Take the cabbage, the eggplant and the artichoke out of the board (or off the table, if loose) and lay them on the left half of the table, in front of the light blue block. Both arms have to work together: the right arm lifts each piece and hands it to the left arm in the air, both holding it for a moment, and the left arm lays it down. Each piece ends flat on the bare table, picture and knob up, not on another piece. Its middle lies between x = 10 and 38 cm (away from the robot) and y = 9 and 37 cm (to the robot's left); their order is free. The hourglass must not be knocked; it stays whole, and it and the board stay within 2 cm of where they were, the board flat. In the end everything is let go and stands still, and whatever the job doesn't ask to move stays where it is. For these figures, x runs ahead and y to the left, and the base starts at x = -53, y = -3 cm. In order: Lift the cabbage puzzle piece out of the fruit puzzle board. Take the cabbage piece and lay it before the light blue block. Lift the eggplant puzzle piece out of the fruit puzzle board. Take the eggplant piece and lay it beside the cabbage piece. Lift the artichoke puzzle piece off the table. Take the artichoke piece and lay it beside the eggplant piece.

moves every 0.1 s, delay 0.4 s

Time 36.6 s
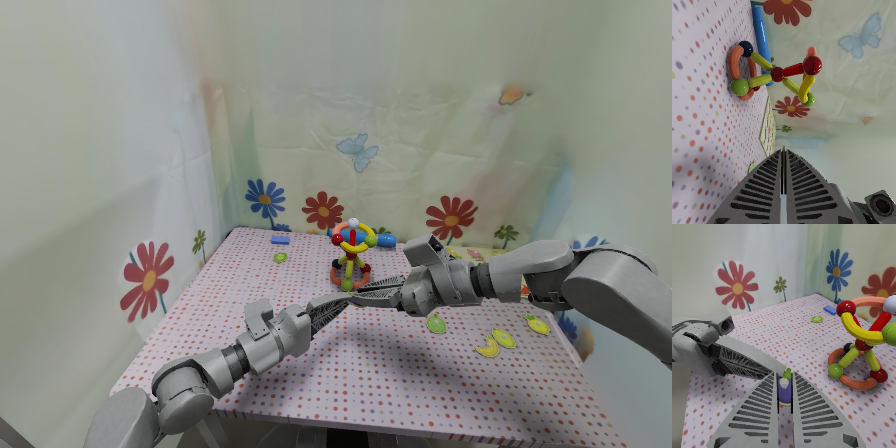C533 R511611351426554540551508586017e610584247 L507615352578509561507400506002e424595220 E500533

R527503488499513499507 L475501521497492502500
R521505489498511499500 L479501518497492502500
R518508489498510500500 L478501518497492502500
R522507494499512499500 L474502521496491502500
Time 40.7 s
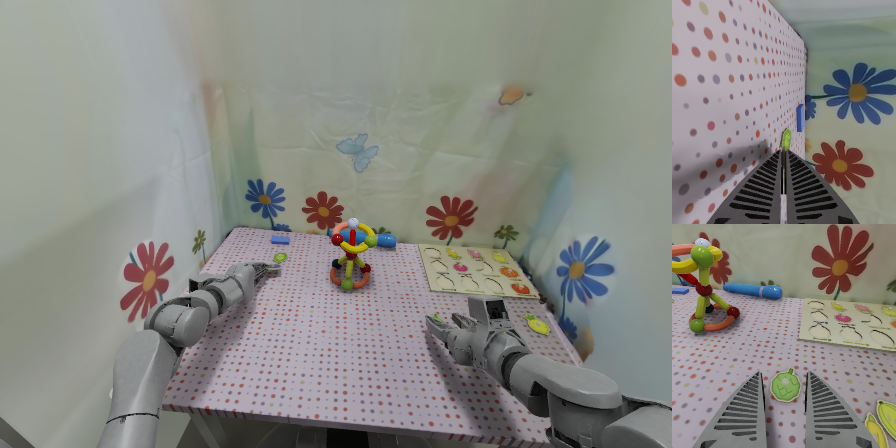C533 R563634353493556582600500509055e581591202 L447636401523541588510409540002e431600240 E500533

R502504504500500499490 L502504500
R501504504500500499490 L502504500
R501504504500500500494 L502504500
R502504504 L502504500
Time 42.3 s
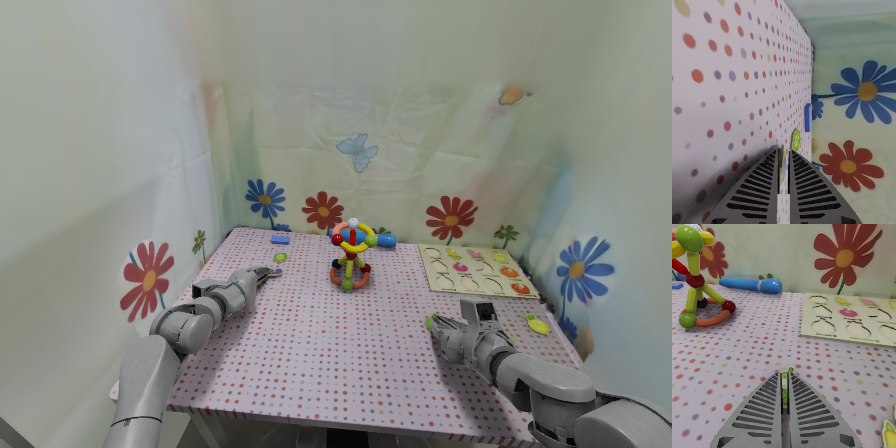C533 R563640356493557582600499509007e581592205 L448640401523541588510409540011e431600240 E500533

hold
hold
hold
R500492500 L495500493
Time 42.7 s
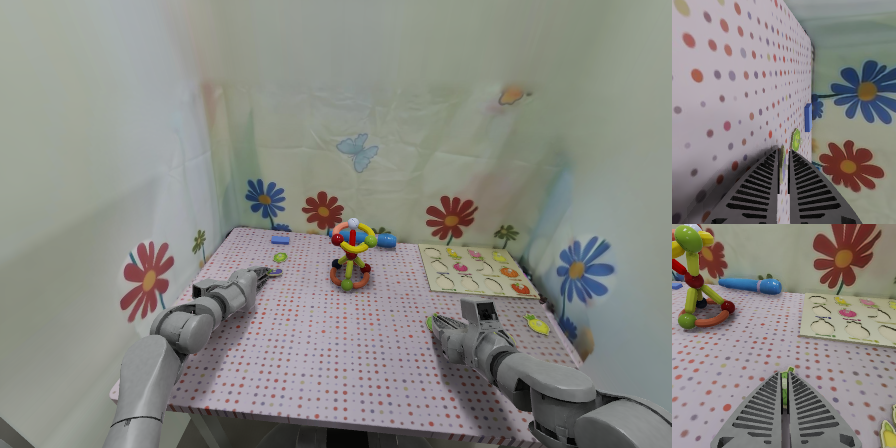C533 R563640357493557582600499509007e581592205 L448640401523541588511409540011e431600239 E500533

R500483500 L489500486
R495476499500496500500 L482495478
R491472500500492501500 L480490473
R491480500500492500500 L485493478
R487484500500491500500 L496486480500500499505
R481484498500488501500 L503476479500501499505
R483486499500489501500 L505477481
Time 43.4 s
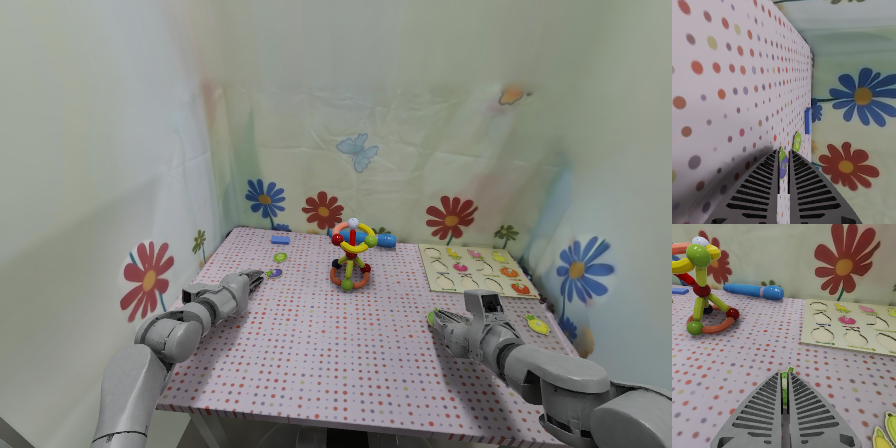C533 R563634356491557582599500511007e582593206 L444639396523541588511409539011e430599235 E500533

R483490499500490500500 L515485482502505498500
R481490499500490500500 L526489481503508497500
R480490498500489501500 L530490479504510497500
R488493499500493500500 L518493487503506498500
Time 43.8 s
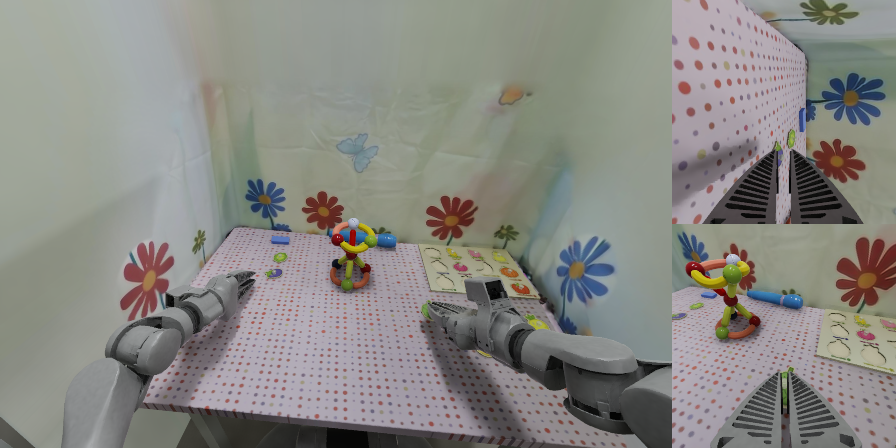C533 R557626356478556580597502526007e589592210 L441632387523541588511409539015e429598227 E500533

R488494500500493500500 L518495487502506499500
R482493499499491501500 L525491484504508498500
R481492499500489501500 L532489480504511497500
R481492499500489500500 L533491479504511497500
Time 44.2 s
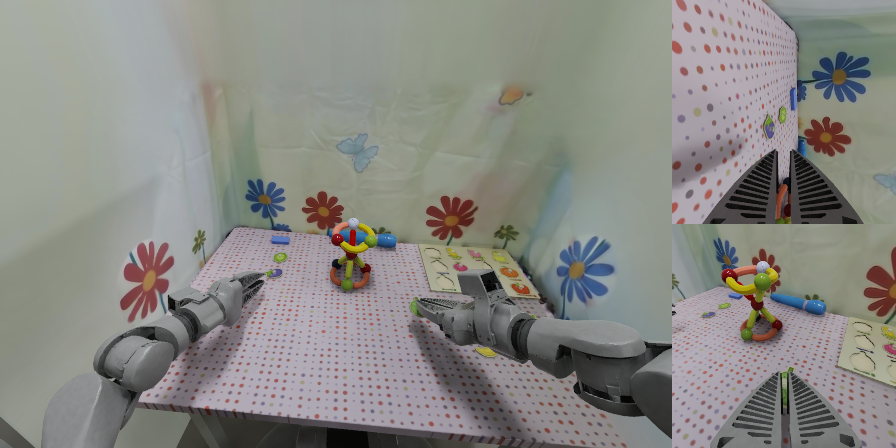C533 R549622355466556576592503539007e595590214 L450627380533536587511407534015e428597221 E500533

R480492500500489500500 L533491480504511497500
R479493499500489501500 L533493479504510496500
R488496500500493500500 L520496487502506498500
R487496500500493500500 L520498486502507498500
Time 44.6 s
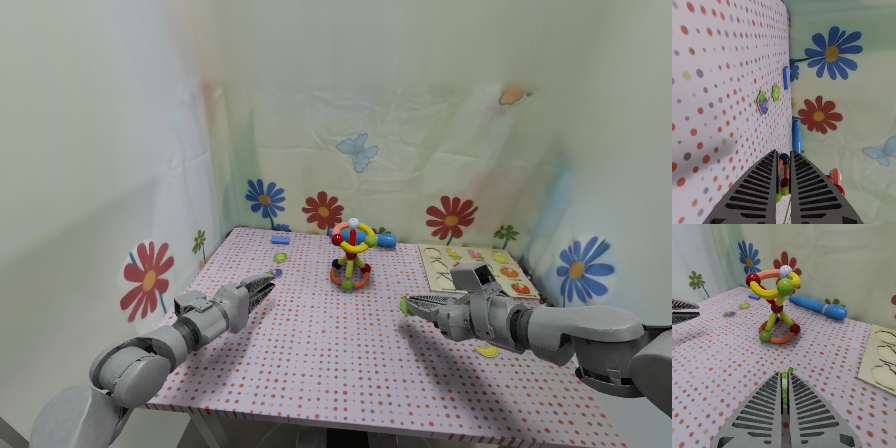C533 R542620354456556570586504551007e600589219 L460623374543531585512405528015e426596218 E500533

R480495498500491501500 L527494483504509498500
R478493498500489501500 L533494479504510497500
R487495500500493501500 L519499486502506499500
R488495501500493500500 L519500486502507499500
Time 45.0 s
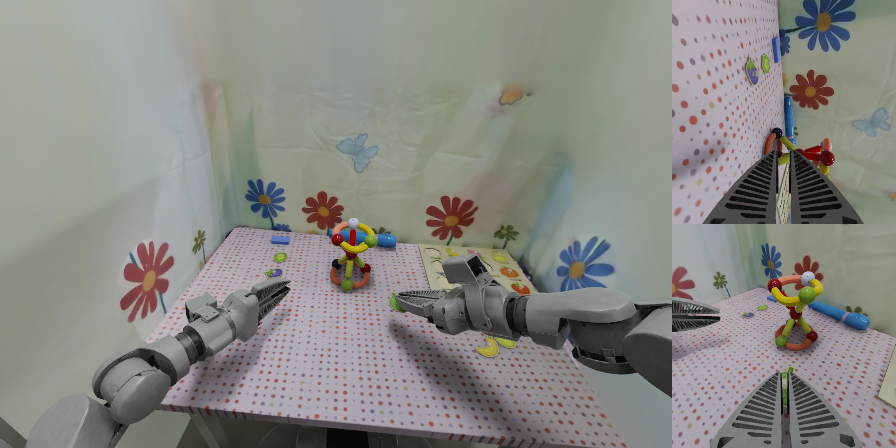C533 R535617354447556564579504561007e605587225 L470621368554525581512403522015e425594215 E500533

R481496498500491501500 L526497483503509498500
R479493500500489501500 L532497480503510497500
R488495501500494500500 L519498487502506499500
R490494503501494500500 L516499489502505499500
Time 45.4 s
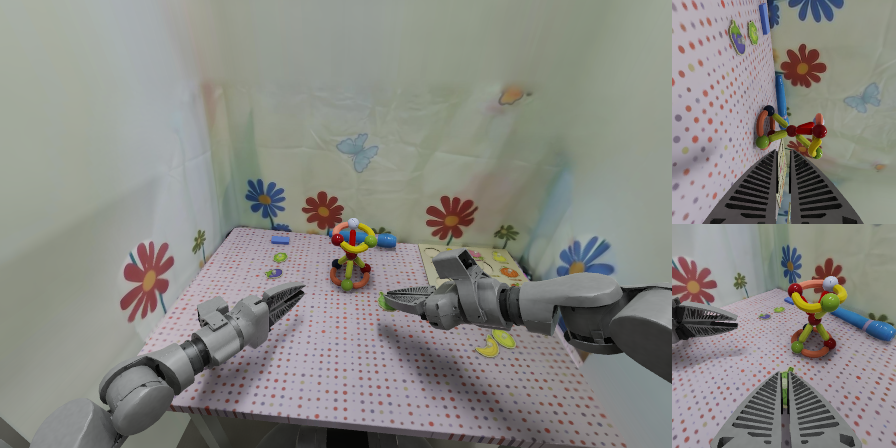C533 R528616353439555557571506570007e608585231 L480618362563519576510402516015e423594215 E500533

R485497499500492501500 L518498488503506499500
R486496501501493500500 L519499487502507499500
R490496503501495500500 L515499490502505499500
R492496502501495500500 L512499492501504499500
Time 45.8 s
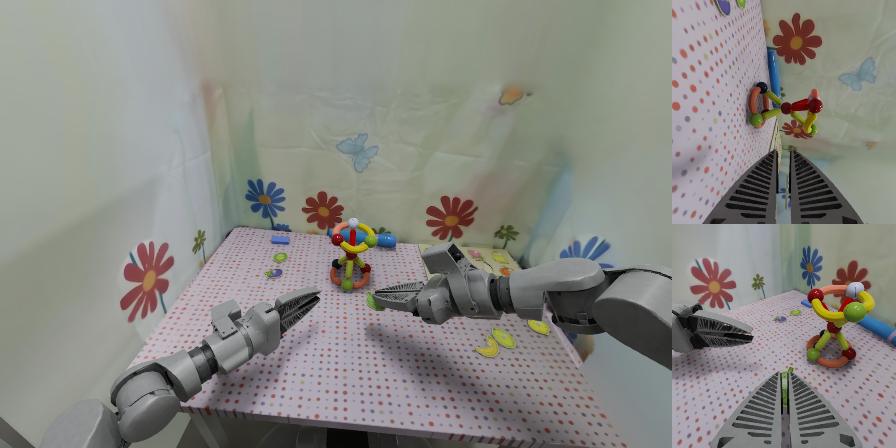C533 R521614352432555549562507578007e610584238 L490616356571514569509401511015e422593215 E500533

R493497502500497500500 L510499493500503499500
R494498501 L508499495
R494499500500499500500 L506498496
R494499500 L506499496501501500500
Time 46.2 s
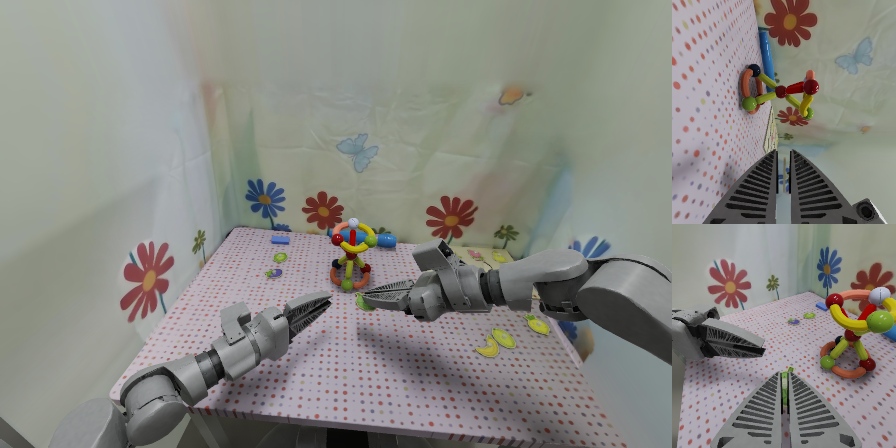C533 R516613351427554543555508583007e611583243 L496616352576510565508401507015e422593216 E500533

R494498500 L505500496
R495499500500499500500 L505499496
R495500500 L505499496
R496500500 L504500498500501500500e496499501
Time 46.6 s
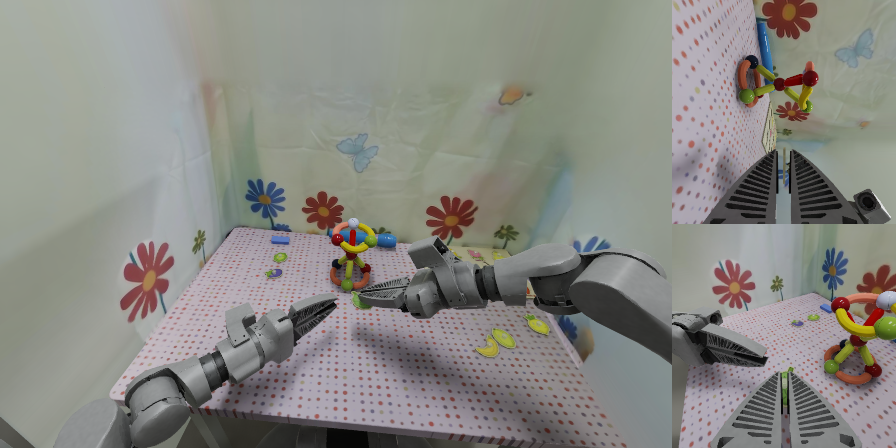C533 R514612351426554541553508585007e611582245 L499615350577510563507400506015e422593216 E500533

L502501499e495499502
hold
hold
hold
